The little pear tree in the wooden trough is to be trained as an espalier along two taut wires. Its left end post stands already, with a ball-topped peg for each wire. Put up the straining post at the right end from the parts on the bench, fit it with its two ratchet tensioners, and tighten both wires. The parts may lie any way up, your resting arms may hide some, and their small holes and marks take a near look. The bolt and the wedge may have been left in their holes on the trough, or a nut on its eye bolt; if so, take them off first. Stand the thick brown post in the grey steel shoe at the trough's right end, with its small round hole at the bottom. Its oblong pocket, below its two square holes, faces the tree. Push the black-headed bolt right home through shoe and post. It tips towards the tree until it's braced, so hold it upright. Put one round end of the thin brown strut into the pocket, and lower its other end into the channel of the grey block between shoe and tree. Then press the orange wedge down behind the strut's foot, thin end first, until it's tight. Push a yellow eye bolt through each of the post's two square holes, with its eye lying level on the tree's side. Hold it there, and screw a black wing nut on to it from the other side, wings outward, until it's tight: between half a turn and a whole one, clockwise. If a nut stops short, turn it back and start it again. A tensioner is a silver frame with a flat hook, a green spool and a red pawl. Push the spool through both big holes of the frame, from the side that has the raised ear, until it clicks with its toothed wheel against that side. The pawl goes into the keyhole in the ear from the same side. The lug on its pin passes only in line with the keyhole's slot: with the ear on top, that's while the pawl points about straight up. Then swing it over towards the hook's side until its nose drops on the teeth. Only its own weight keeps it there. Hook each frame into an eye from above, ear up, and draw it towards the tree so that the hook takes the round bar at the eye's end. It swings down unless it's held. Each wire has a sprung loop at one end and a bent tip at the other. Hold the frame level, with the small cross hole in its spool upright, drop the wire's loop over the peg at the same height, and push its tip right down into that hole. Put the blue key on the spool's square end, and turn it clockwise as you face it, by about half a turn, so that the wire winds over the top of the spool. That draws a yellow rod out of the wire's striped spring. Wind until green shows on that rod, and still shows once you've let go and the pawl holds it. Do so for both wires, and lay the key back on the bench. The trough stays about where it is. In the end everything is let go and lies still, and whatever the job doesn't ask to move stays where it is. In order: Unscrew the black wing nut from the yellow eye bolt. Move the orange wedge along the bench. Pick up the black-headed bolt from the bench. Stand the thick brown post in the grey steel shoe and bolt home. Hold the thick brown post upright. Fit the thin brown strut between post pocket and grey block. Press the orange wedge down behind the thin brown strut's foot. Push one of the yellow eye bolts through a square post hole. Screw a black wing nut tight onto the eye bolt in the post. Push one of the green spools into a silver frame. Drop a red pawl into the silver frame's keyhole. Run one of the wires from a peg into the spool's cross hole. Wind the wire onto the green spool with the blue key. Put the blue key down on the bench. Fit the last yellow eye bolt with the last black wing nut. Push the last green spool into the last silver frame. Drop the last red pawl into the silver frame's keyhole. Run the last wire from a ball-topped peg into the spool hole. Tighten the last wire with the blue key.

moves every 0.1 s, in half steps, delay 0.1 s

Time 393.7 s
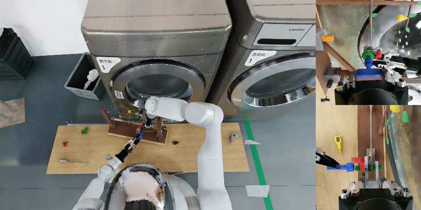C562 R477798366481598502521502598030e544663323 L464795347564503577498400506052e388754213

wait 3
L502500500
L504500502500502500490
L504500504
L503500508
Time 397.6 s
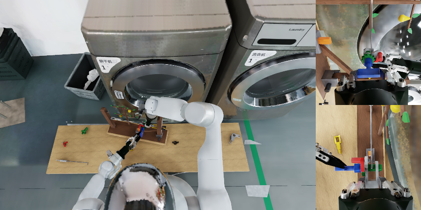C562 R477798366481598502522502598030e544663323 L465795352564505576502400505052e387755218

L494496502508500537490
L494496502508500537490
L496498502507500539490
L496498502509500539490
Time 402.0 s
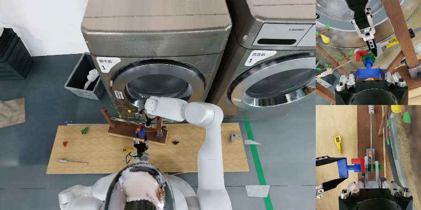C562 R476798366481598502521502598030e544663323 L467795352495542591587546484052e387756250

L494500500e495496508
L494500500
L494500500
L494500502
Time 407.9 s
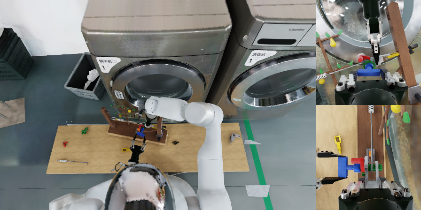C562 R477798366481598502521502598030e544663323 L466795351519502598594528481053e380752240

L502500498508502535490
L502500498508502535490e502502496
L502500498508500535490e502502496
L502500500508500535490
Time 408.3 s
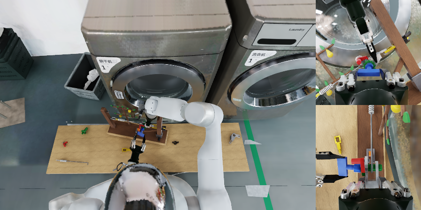C562 R477798366481598502521502598030e544663323 L466795351520501598583553482053e380752240

L502500500508502535490
L502500498508502537490
L502500498508502537490
L502500498508500535490
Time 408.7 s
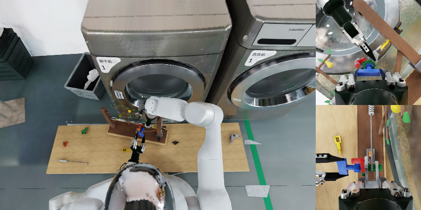C562 R477798366481598502521502598030e544663323 L467795351520501598566574486053e379752242

L502502498508500535490e502500502
L502502500508502535490
L502500500508502535490
L502500500508502535490
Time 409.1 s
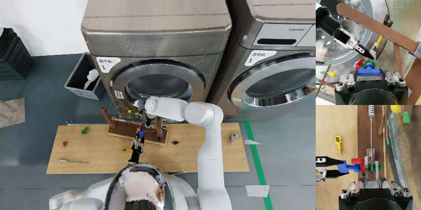C562 R477798366481598502521502598030e544663323 L467795351520501598544589490053e379751243

L502502500508502535490
L502502500508502537490e500502498
L502502498508502537490e502502494
L500502498508500535490
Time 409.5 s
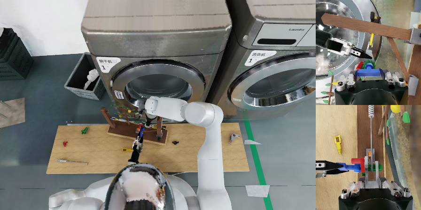C562 R477798366481598502521502598030e544663323 L467795351521501598518598495053e379751244

L500502498505500518490
hold
hold
hold
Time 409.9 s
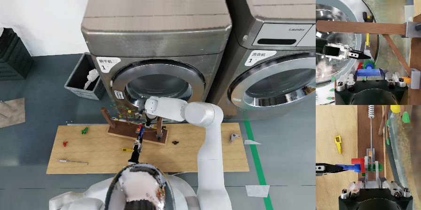C562 R477798366481598502521502598030e544663323 L467795351521500598507600498053e380752241

L500500500497500488490
L500500500494498476490
L500500500494498472490
L500500500494500472490e515512463
L500500500494500474490e515512461
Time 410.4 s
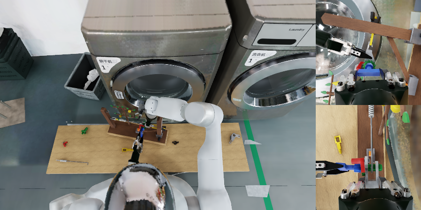C562 R477798366481598502521502598030e544663323 L467795351521501598524597494053e381753239

L498502500494498472490
L500502500494498472490
L500500500494500472490
L500500500495500484490
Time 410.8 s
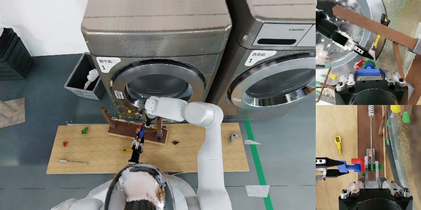C562 R477798366481598502521502598030e544663323 L467795351521500598544590490053e383755233

hold
hold
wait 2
L499500490
L497500484
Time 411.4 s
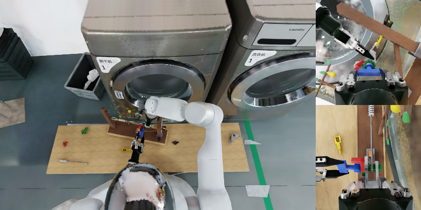C562 R477798366481598502521502598030e544663323 L467795351520501598547587489053e383755232

L497500486
L497500486
L497500486
L497500484
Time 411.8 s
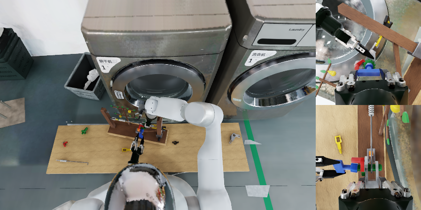C562 R477798366481598502521502598030e544663323 L466795349520501598548587489053e382754231

L499500486
L499500486
L499498492
L500498496
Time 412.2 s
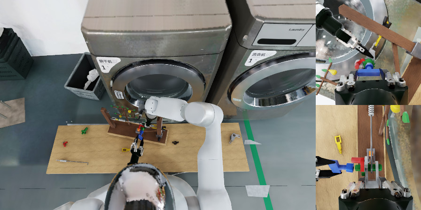C562 R477798366481598502521502598030e544663323 L466795346520501598548587489052e382753230

hold
hold
hold
R500498500500500500516
R500500500500500500516
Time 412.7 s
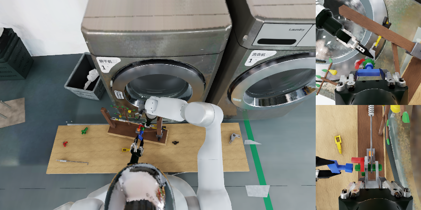C562 R476798366481598502521502598031e544663323 L466795346520501598548587489052e381753230

R500500500500500500514
R500500498500500500505
hold
hold
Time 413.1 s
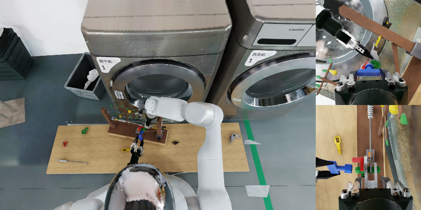C562 R476797366481598503521502598045e544663323 L466795346520501598548587489052e381753230

hold
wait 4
L493504485498504502490
L486508471494506504490
L480522475485510509490
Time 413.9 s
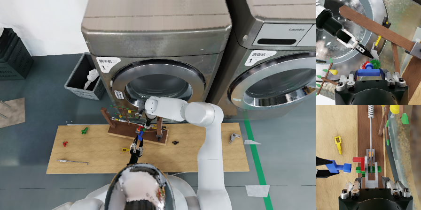C562 R476797366481598502521502598045e544663323 L464796343522503597546588487052e378750230

L481526485481514511490
L472530498479518513490
L474538506475520514490
L465542510473516518490
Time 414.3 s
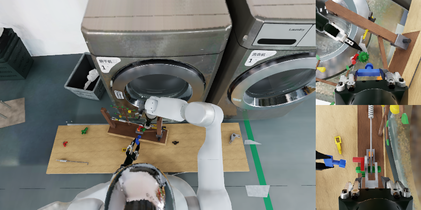C562 R476797366481598502521502598045e544663323 L458804341533522592534588466052e368740232

L463544508473516518490
L457546507475514518490
L449546509475512518490e475460514
L470528506483508511490
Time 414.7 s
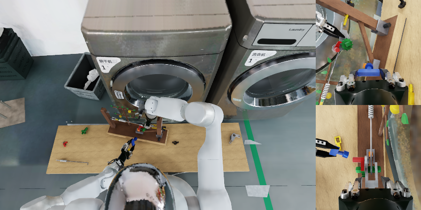C562 R476797366481598502521502598045e544663323 L450814342538546581517582446052e361730236

L461522509485504511490
L450536503477506516490
L453526507483506513490
L451524509483504513490
